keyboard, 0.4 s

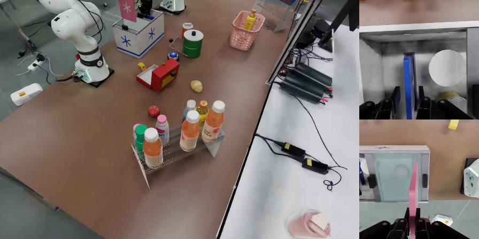R -280 504 1224, -27 95 14, -46 0 -89, 9. L -195 717 1442, 8 100 -2, -47 2 -88, 32. Camera 877, 4 81 59, 100 -5 0

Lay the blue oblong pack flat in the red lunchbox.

R> x9 L> x1
